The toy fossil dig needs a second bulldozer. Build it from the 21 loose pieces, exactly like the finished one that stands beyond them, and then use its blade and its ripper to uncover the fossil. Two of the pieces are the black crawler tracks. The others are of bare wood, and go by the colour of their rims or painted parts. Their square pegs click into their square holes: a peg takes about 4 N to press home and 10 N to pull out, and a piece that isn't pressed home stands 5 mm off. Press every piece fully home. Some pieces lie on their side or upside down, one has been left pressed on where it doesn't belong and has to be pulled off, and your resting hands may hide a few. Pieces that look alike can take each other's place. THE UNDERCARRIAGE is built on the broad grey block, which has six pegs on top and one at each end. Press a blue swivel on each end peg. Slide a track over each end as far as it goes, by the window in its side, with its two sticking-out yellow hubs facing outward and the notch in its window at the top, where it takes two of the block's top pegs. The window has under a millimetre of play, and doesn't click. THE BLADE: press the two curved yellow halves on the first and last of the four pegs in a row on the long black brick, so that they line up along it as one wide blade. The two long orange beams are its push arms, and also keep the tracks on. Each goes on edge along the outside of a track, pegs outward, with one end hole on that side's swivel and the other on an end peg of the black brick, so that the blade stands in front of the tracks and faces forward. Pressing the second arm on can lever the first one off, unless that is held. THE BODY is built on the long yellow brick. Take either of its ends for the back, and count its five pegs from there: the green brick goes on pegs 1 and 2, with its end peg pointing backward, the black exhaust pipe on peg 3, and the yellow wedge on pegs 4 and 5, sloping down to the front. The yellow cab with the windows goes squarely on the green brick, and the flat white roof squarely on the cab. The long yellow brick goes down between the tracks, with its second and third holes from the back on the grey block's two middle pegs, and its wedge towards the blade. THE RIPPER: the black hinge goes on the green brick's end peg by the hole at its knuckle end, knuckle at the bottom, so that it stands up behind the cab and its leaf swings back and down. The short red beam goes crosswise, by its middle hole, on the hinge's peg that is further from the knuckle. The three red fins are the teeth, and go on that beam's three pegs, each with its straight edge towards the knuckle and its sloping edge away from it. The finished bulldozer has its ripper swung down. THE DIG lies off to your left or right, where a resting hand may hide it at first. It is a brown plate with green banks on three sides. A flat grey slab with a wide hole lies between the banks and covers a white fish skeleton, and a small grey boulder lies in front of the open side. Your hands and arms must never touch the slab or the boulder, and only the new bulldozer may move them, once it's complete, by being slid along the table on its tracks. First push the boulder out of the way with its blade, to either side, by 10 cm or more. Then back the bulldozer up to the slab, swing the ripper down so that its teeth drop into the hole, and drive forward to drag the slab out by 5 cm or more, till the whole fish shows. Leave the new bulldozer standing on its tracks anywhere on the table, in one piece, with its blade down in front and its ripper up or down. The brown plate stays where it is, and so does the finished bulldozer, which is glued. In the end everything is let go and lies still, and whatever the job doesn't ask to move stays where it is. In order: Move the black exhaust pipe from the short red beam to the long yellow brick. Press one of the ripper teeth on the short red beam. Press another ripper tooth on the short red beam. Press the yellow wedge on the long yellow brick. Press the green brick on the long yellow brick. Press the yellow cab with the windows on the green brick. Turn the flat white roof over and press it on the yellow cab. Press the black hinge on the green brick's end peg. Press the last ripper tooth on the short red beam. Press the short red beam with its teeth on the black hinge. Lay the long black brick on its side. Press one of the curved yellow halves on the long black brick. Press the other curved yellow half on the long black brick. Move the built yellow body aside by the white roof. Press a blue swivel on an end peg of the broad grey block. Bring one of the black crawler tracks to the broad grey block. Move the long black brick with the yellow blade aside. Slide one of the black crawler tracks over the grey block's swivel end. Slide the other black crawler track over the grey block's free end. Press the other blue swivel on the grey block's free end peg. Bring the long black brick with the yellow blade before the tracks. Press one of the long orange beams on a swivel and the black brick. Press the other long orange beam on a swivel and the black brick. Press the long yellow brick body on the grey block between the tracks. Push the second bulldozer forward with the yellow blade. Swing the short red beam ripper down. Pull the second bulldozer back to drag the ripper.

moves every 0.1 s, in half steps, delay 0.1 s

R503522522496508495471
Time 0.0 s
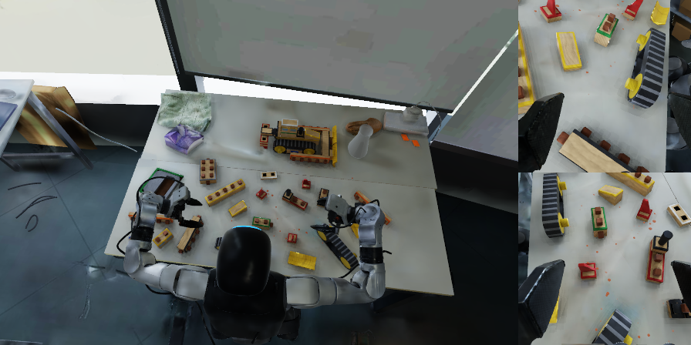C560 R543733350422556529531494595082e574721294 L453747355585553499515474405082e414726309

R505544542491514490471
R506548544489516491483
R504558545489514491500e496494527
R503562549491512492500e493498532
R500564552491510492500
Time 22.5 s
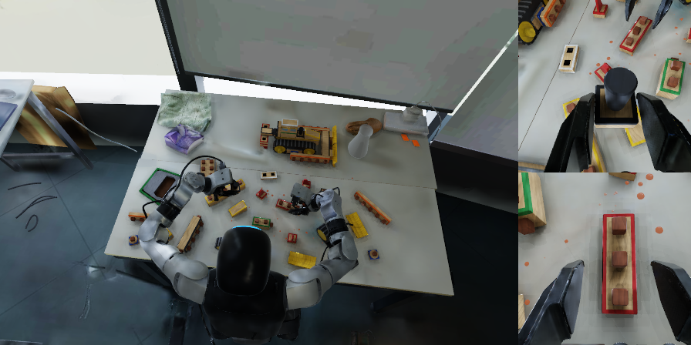C560 R529768374438574524538501593051e562729317 L482741377576561522517513402031e424717327

R501492502 L428538519493476490490
R501492504 L452522513496484493490
R501494502 L456524514497484490490
R501494502 L454532513496482489490
R501496502 L449538512494480489490
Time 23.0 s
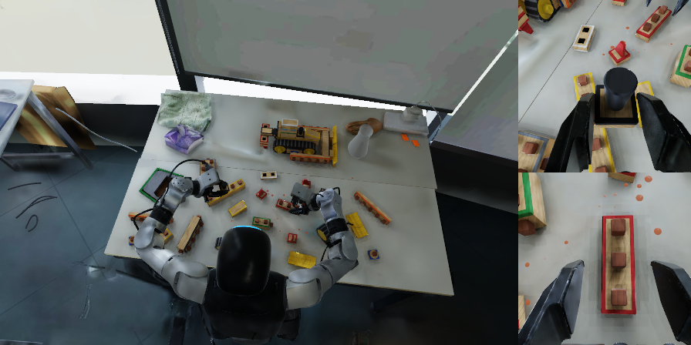C560 R529768374437574525538501593051e562729317 L470748381577557530531508405031e421721322

R501496502 L458528512495482491490
R501496502 L469526508496484493490
R501496502 L480526502496486493490
R501496502 L487524500496488493490
L490520501496488493490
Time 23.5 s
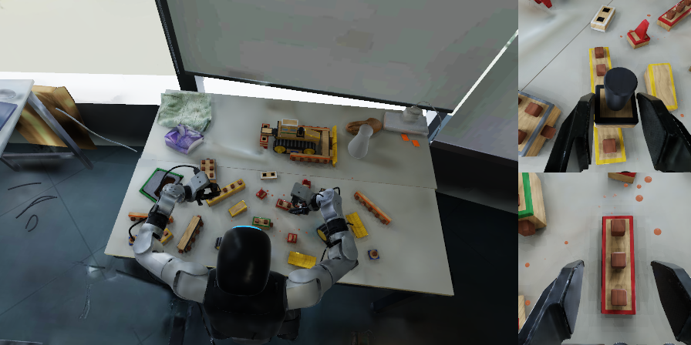C560 R529768374437574525538501592051e562729317 L463755383576553538543503410031e419724319

L490518501496490495490
L489518499496492495490
L491518499496492495490
L491518499496492495490
L493514498497494497490
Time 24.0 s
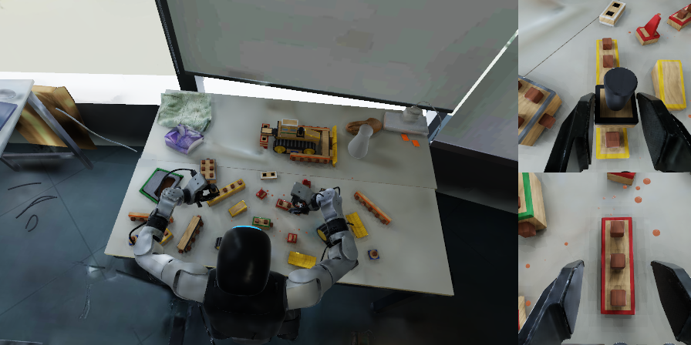C560 R529767374437574525538502592051e562729317 L461758384575551542550499413031e419726318

L497508497
L499506496
L499504496
L500506494
L498506494
L500504494
L500504494
L500504494
L500504494
L500506494
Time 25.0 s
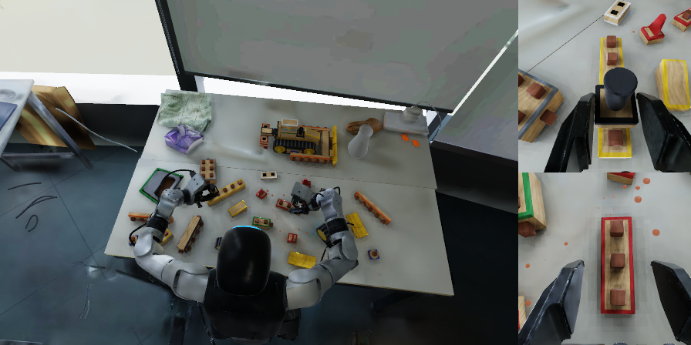C560 R529767374437574525538502592051e562729317 L460759384574551544552499414031e419727318

L499504496
L499504496
L499504496
L514506506
L527508512499500503490
L530512515
L521518512496498506490
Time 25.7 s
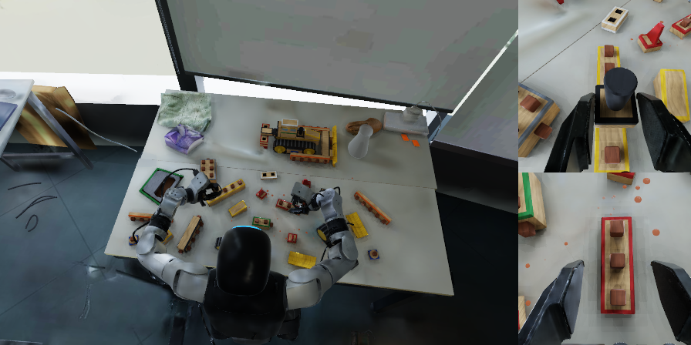C560 R529767374437574525538502592051e562729317 L464758386575549544551498414031e421728320

L513516508496498506490
L510514505496500506490
L510514505
L512514505
L510514505
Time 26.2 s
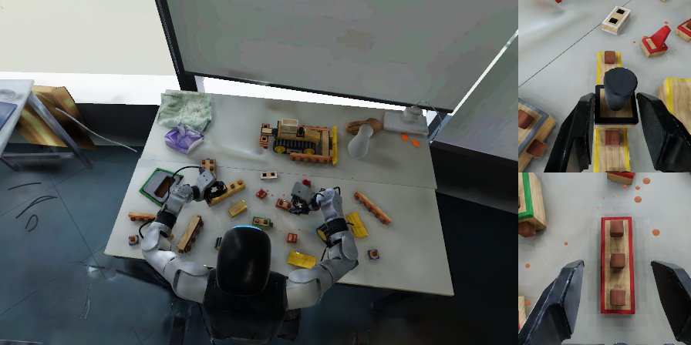C560 R529767374437574525538502592051e562729317 L468760388574551543552498414031e424728323

L510514505
L508512504
L503510501
L499508498
L499508498
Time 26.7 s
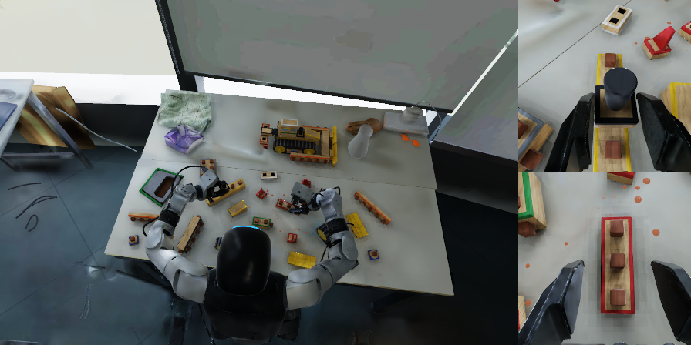C560 R529767374437574525538502592051e562729317 L470761389574552543552498415031e425729324

L501506497
L501506497
L499506498
L499506498
L501506497
L501504497
L501504497
L501504497
L501504497
L501504497
L501504497
L501504497
L501504491515502500490
L500502487528502497490
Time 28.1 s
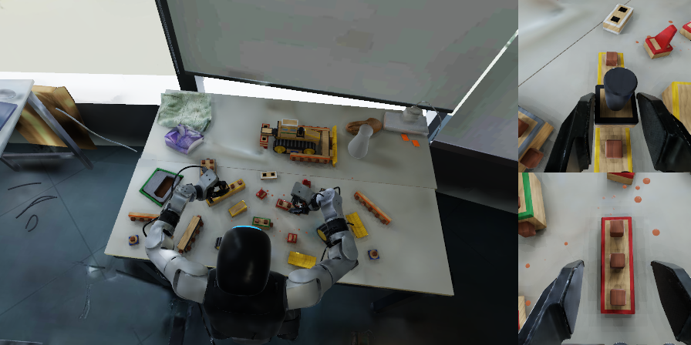C560 R529767374437574525538502592051e562729317 L469762389573552544552498415031e425730323

L503498489534504493490
L501496496532502494490
L502498499520502498490
L500502500512500498490
L497508499
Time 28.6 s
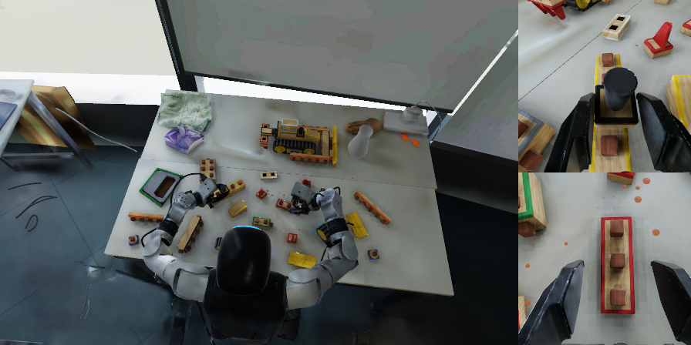C560 R529767374437574525538502592051e562729317 L470762388575541552552512415031e424734319

L497512497
L496510501
L499510504
L500510506
L499512504
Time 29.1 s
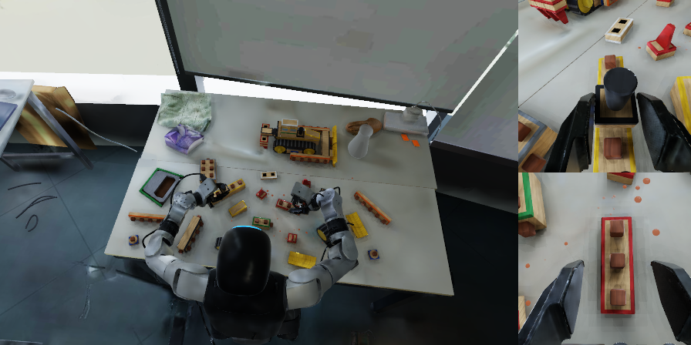C560 R529767374437574525538502592051e562729317 L470762389576538553552514416031e424734319

L499514503485500511490
L500514500475500521490
L499516496465500515490
L499518492461502502490
L496516489473500496490
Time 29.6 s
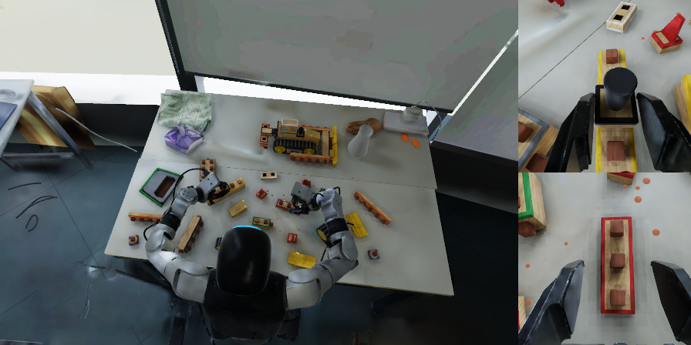C560 R529767374437574525538502592051e562729317 L470763390572550547551507414031e425731323

L496516487489500497490
L498510488
L499510490
L497510490
L498510492
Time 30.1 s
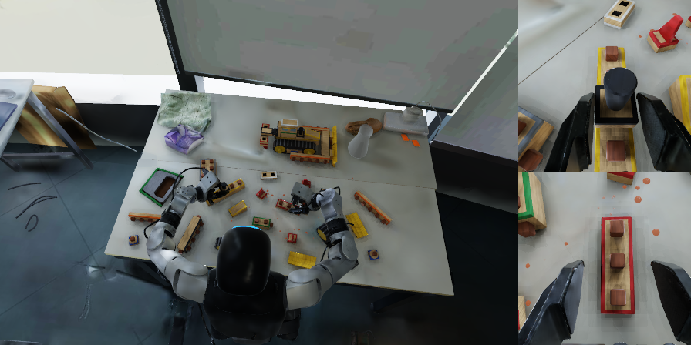C560 R529767374437574525538502592051e562729317 L469764390573552545551501414031e426731324

L499510492
L499510492
L498510492
L499510492
L499510492
L498510492
L498510492
L499510492
L499510492
L499510496
L500510500496500499490
L496526493490498501490
L491542486487498504490
L487554479483498507490
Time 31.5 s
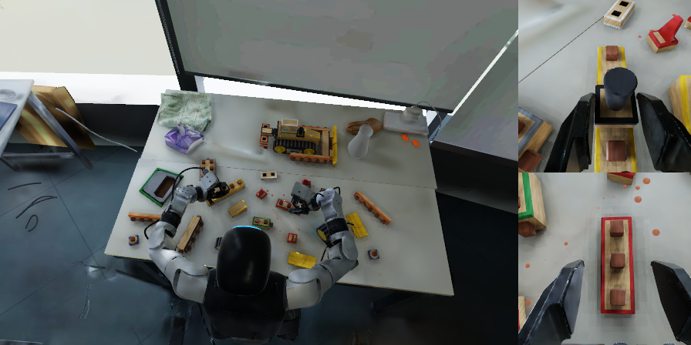C560 R529767374437574525538502592051e562729317 L469764390574551544551500414031e427731324

L483564472480498509490
L479566469480496511490
L478574463482496514490
L480570464478496516490
L479570467472496517490
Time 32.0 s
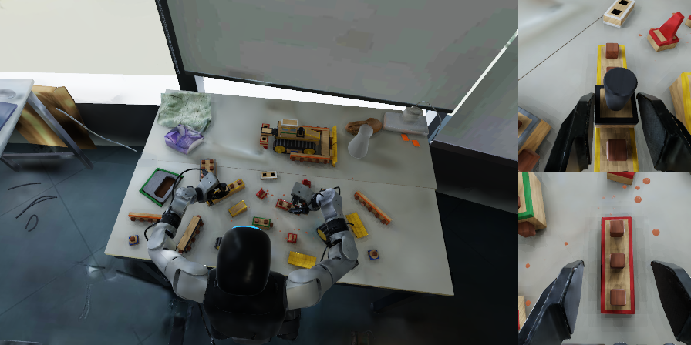C560 R529767374437574525538502592051e562729317 L469765390574550545551501414031e427732324

L484554476476498512490
L493534483487500504490
L497516490496500501490
L501500497499500498490
L501502497499500498490
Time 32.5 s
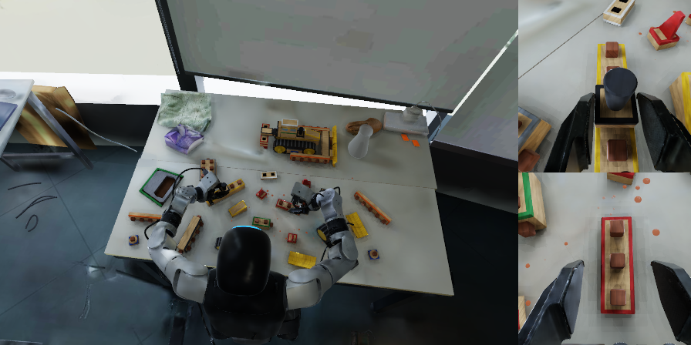C560 R529767374437574525538502592051e562729317 L469765390574552544551499414031e427731324

L501502497
L501502497500500500522
L501504497500500500522
L501502497500500500518
hold
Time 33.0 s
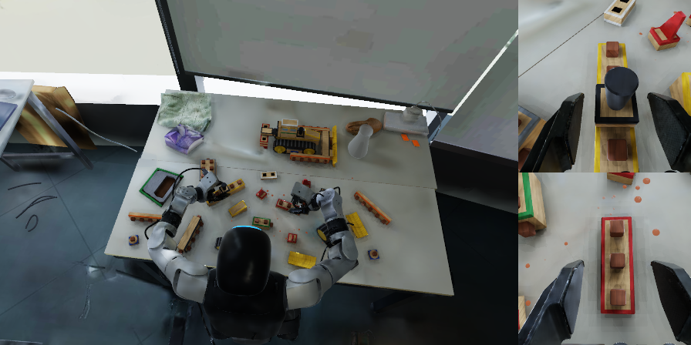C560 R529767374437574525538502592051e562729317 L469765390574552544552499414050e427731324

L501504497
L501504496
L499504496
L499504496
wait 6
R479490507495512491500 L489492493
R458478513491526484500 L477484486
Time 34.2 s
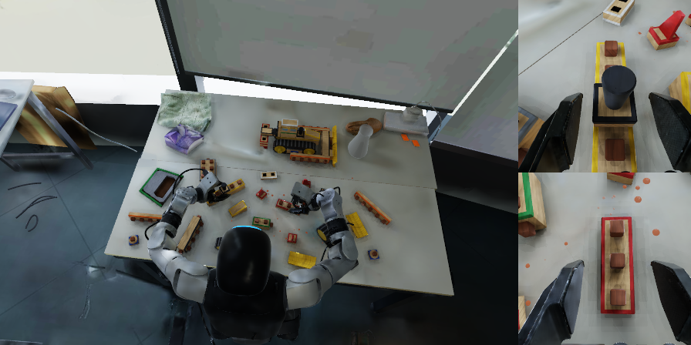C560 R529767374438574525539502592051e561728317 L469766389574552544552499414052e426731324

R434474517488530483500 L474480485
R429482514489526485500 L483480487
R439488513489522487500 L488484489
R455492510490518489500 L489488491
R465502509493516490500 L494492496
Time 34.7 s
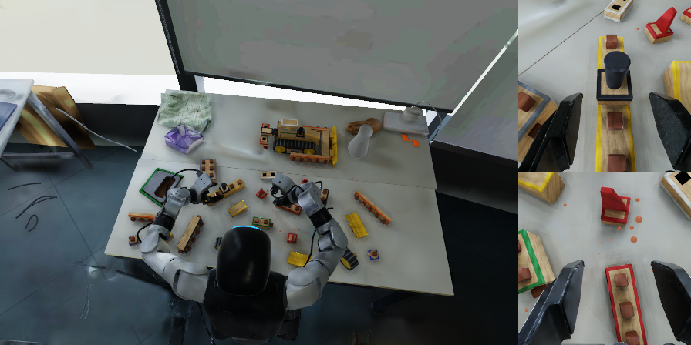C560 R515761379451581531555502584051e554726325 L464763387573552544552500414052e423729321

R472508511493516490500 L499496498
R478512511494514489500
R485510511495512491500
R490510509498510492500
R490508509498508492500
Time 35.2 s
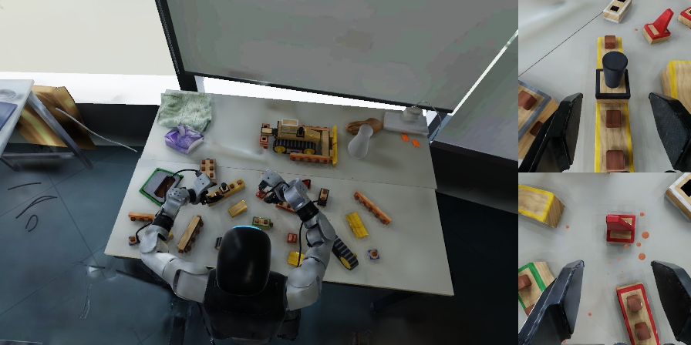C560 R509762381457585531562503578051e547726330 L464762386573552544551500414052e422729320

R489506510499508492500
R487504511499508492500
R490504507500506494500
R496502506501504496500
R499500504
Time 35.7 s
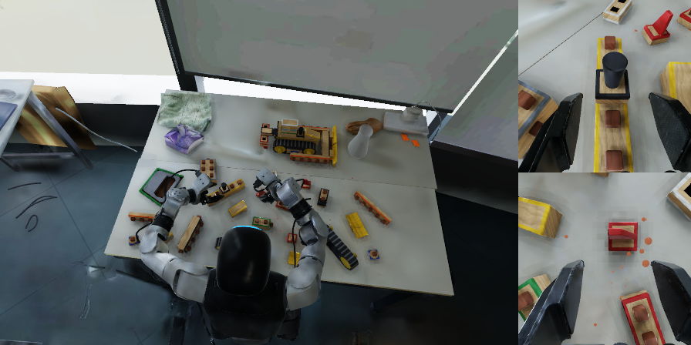C560 R506763382462587531567502575051e542725332 L464762386574552544552499414052e422729320

R499498504
R499498504
hold
hold
hold
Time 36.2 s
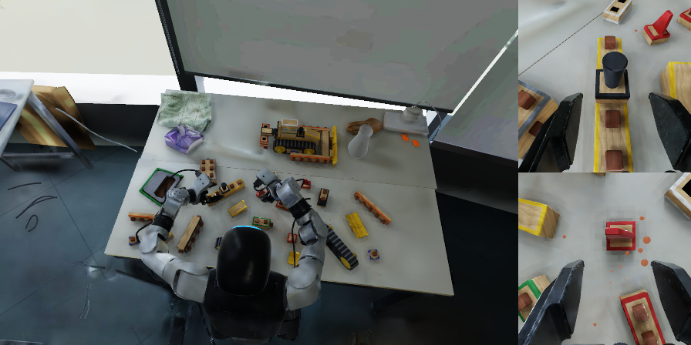C560 R506763382463587531567502574051e541725333 L464762386574552544552499414052e422729320

hold
hold
hold
hold
hold
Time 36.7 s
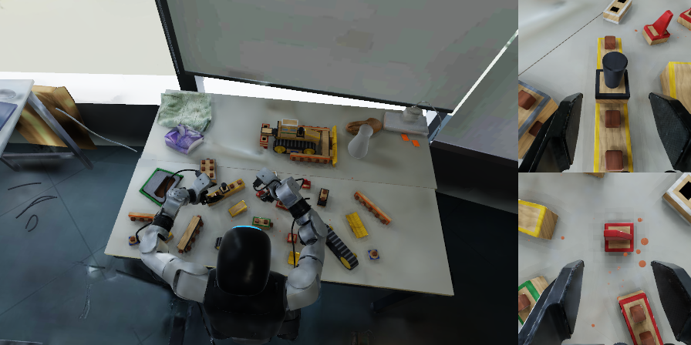C560 R506763383464587532567501574051e541725333 L464762386574552544552499414052e422729320

hold
R492506509
R487514517502498499500
R487522519
R490526516
R492526513
R493524511
